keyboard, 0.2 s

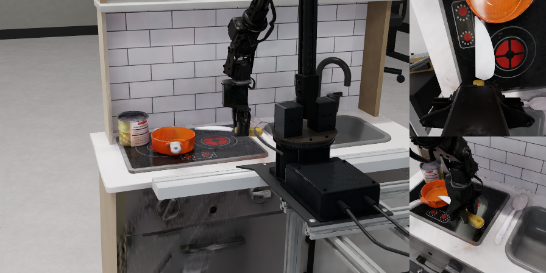R 71 362 1011, 1 100 1, -14 0 99, 20. Camera 414, 0 35 94, 100 0 0

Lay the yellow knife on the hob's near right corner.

> d4 f12 s1 i1 q5 l4 x20
